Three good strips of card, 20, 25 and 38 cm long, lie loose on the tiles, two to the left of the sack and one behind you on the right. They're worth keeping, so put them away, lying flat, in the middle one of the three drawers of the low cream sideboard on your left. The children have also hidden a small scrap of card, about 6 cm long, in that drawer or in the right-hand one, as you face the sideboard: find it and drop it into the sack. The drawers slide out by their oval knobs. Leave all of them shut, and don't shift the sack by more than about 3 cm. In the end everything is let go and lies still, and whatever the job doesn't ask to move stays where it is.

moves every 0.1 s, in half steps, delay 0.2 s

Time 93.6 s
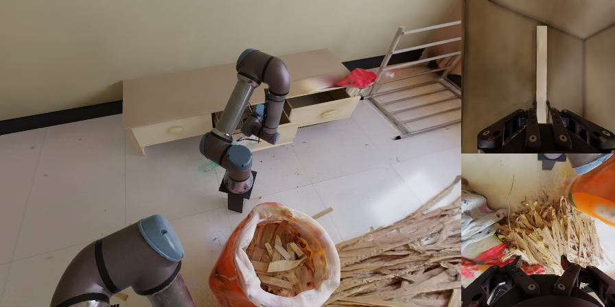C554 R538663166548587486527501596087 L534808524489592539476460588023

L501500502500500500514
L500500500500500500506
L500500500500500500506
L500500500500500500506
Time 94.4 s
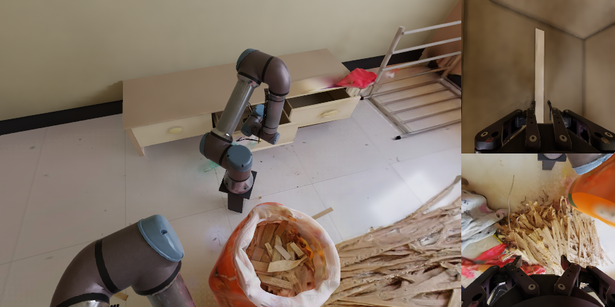C554 R538663166548587486527501596087 L534808524489591539476460588029

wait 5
L500482500
L500466500
L499418498497510503500
L499372498492518506500
L487340490486528509500
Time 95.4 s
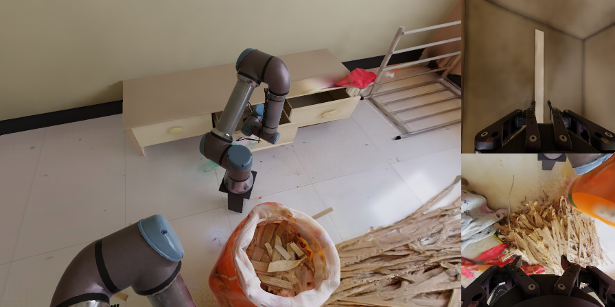C554 R538663166548587486527501596087 L534808524489592539476460588029

L476318483482536510500
L476356483485530507500
L460358470485532507500
L446358462484536508500
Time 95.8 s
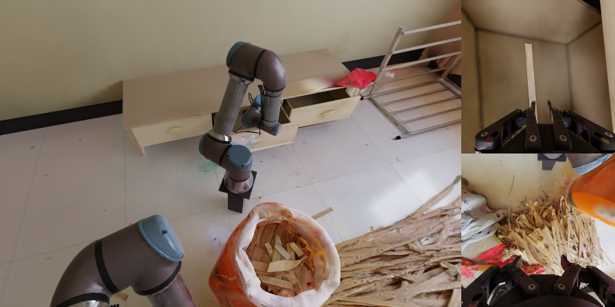C554 R538663166548587486527501596087 L533790523490593535486463592029

L423356447482540510500
L404354436481544508500
L420390446484534505500
L409396440484534505500
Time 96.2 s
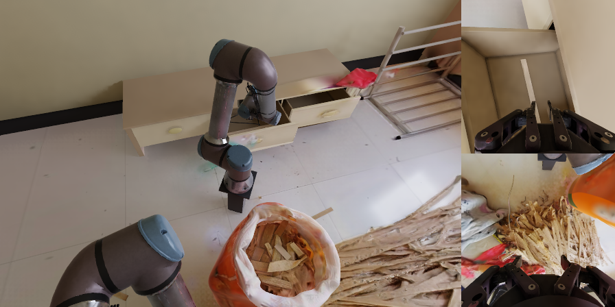C554 R538663166548587486527501596087 L527773519491595530501470595029

L402398433484536505500
L387392425484540505500
L376384418481544505500
L402410433485534504500
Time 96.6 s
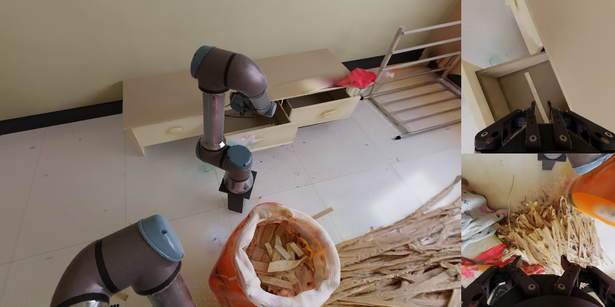C554 R538663166548587486527501596087 L516759512493597525517477596029

L410416437487532503500
L418420443488530502500
L439440457490524500500
L458456470494516499500
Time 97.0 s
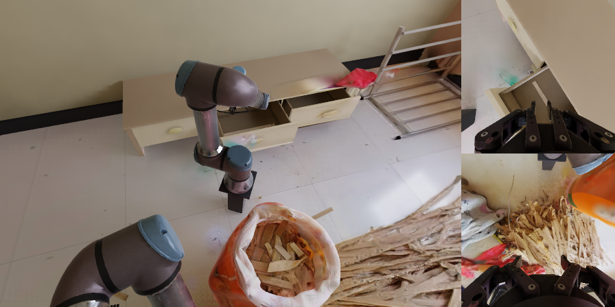C554 R538663166548587486527501596087 L503748504494598519532484593029

L476474483497510500500
L488486492
L495492497
L499496498
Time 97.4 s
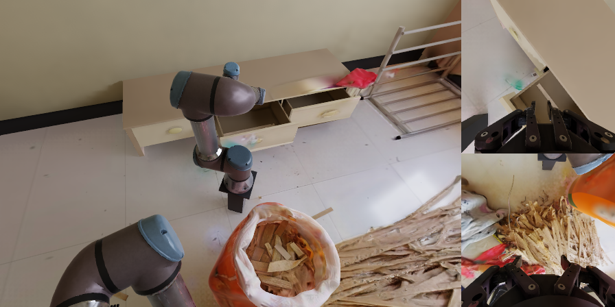C554 R538663166548587486527501596087 L497742500495599516539487591029

hold
hold
hold
hold
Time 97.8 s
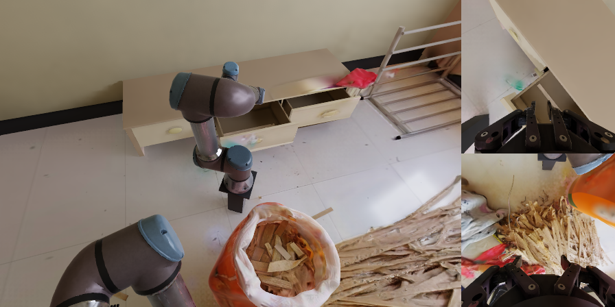C554 R538663166548587486527501596087 L496741499496599516540487591029

hold
L505486496
L509472492
L530442473497488497500
L549416455496476495500
L566402436492462494500
L579394423491452492500
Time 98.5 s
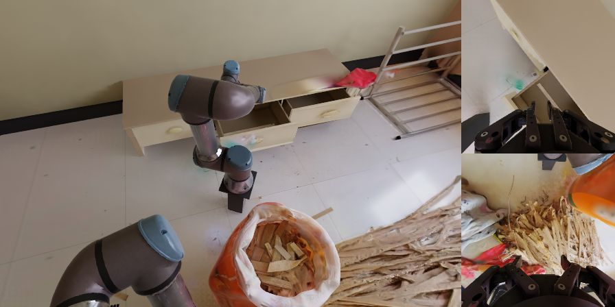C554 R538663166548587486527501596087 L498738498496599516539487591029

L585394415490446490500
L592394410490442490500
L587402414490444490500
L581410419491448492500
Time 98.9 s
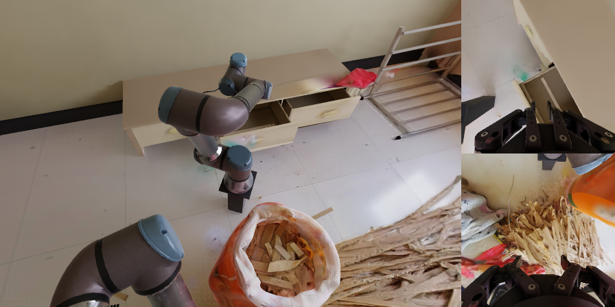C554 R538663166548587486527501596087 L507726490497599512521489597029

L557436440492462494500
L537458460495474497500
L521476478496486498500
L510488490497492500500
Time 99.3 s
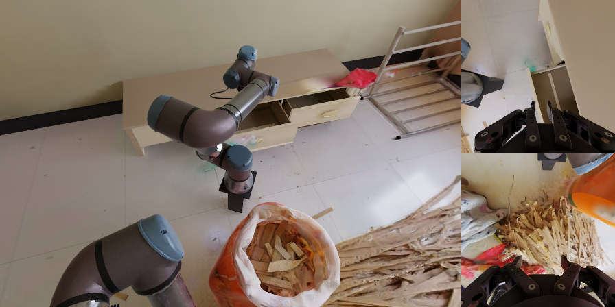C554 R538663166548587486527501596087 L516716481498600508500492600029

L505494496
hold
hold
hold
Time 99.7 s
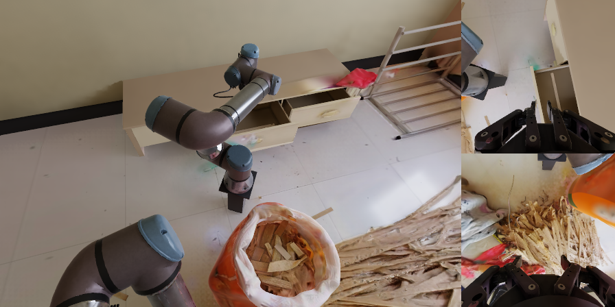C554 R538663166548587486527501596087 L518713479498600506495494600029

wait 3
L504504502
L523510509
L552520519502498499500
L588534532
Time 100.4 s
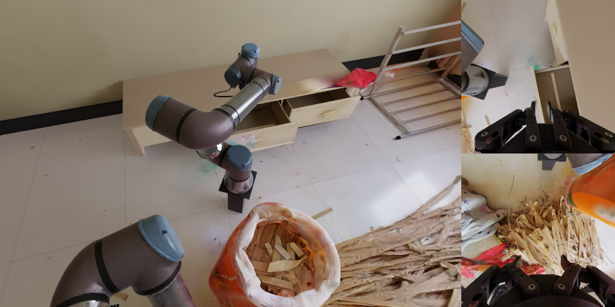C554 R538663166548587486527501596087 L518713479498600506495494600029

L628550540500494497500
L669568543500492497500
L710586535499490496500
L748604522499490496500
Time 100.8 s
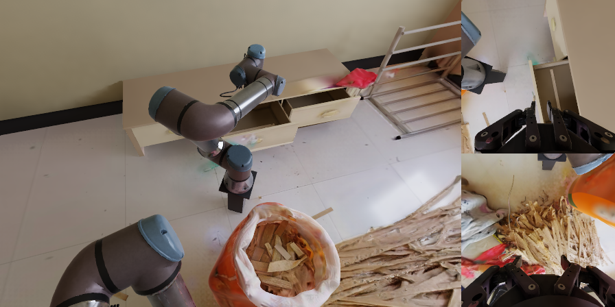C554 R538663166548587486527501596087 L528717482499600506494494600029

L701586512497492497500
L723602491497490497500
L742620465497490497500
L696600464497492497500
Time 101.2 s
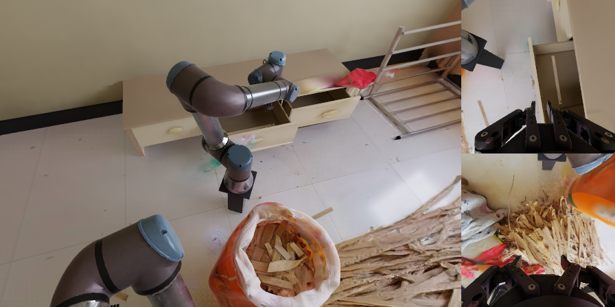C554 R538663166548587486527501596087 L553727486500600506490494599029

L724624436497490497500
L742646401497488497500
L694622412497490497500
L712646374496488498500
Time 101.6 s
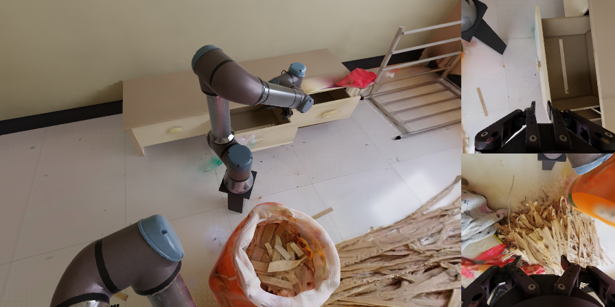C554 R538663166548587486527501596087 L579741482501600505486496599029

L652610399497492500500
L670638361497490500500
L678666319497490500500
L642640345497490500500
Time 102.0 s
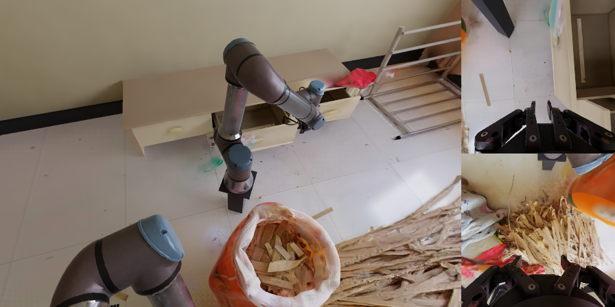C554 R538663166548587486527501596087 L601755471502600503482497598029

L643666306497490500500
L599622352497492500500
L597648315497490500500
L586670283497490500500
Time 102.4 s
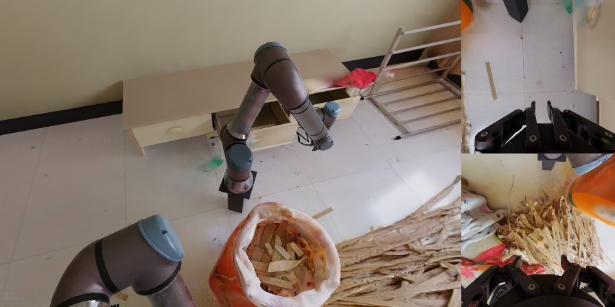C554 R538663166548587486527501596087 L622775450501600502478498597029

L564640319497492500500
L551658293497490500500
L529666280498490501500
L516634324498492501500
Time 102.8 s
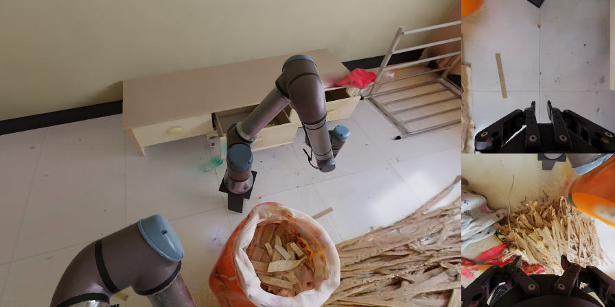C554 R538663166548587486527501596087 L633793428501600501474499597029

L500642314498490501500
L483644315498490501500
L469646314498490501500
L458642322498490501500
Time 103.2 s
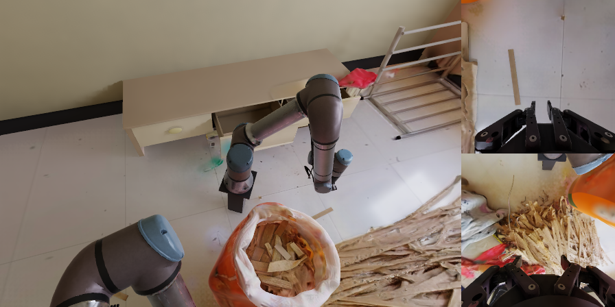C554 R538663166548587486527501596087 L636810404501600501471500596029

L452626346498492501500
L454604377500494503500
L464576411
L474548443
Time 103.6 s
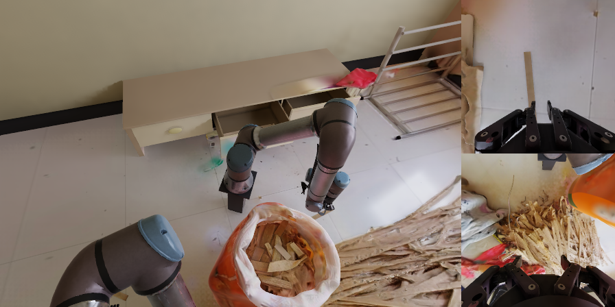C554 R538663166548587486527501596087 L633825385501600500467500594029

L485528469
L492514484
L496506493
L497502497
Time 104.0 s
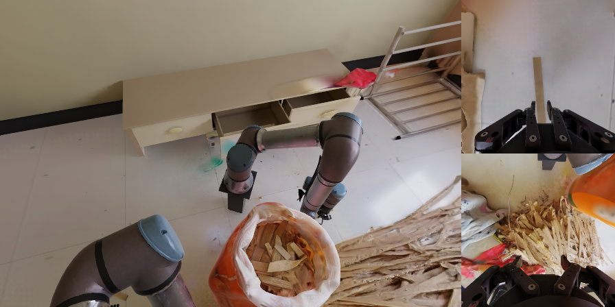C554 R538663166548587486527501596087 L629834375500600500466500594029

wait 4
L498508501500498500500
L500514500
L500518500500496500500
L501520502
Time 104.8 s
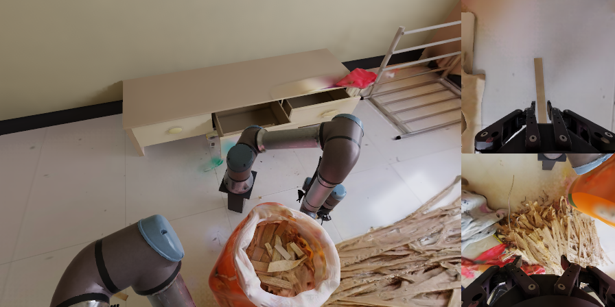C554 R538663166548587486527501596087 L628835374500600500466500594029

L503520500500496500500
L503518500500496500500
L503518500
L501516502499496498500
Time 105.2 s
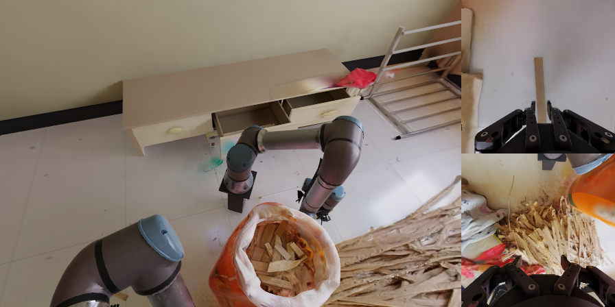C554 R538663166548587486527501596087 L628837374499600500464500593029

L501514502
L501512502
L501512502500496500500
L501510502
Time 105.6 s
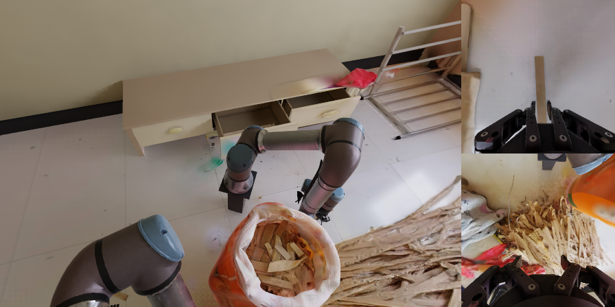C554 R538663166548587486527501596087 L628839374500600500463500593029

L503510500
L504508502
L501508502
L501508502
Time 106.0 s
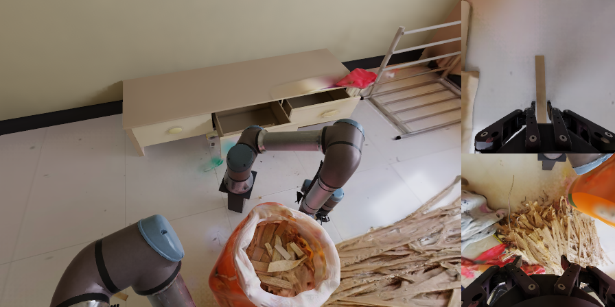C554 R538663166548587486527501596087 L628840374500600500462500592029

L501508502
L501508502
L503508500
L503508500
